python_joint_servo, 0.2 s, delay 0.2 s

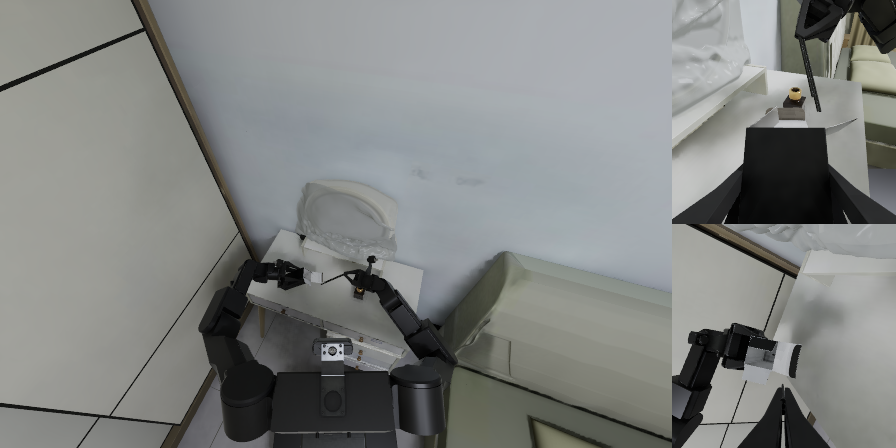R joints -27 27 32 -108 -95 -29 38, 467 -53 202, 51 80 -33, 20 -48 -85, 1. L joints 50 -32 -46 51 13 -80 30, 492 150 150, 0 -98 -18, -100 0 0, 50. Camera -78 -11 1206, 63 0 -78, -1 -100 -1
right.servo_j([-0.470, 0.468, 0.555, -1.882, -1.654, -0.513, 0.663])
right.gripper.move(0.001)
left.servo_j([0.879, -0.565, -0.796, 0.889, 0.223, -1.395, 0.518])
left.gripper.move(0.050)

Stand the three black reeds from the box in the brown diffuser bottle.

right.servo_j([-0.616, 0.589, 0.687, -1.936, -1.516, -0.536, 0.796])
right.gripper.move(0.000)
left.servo_j([0.904, -0.582, -0.872, 0.881, 0.254, -1.372, 0.516])
left.gripper.move(0.047)
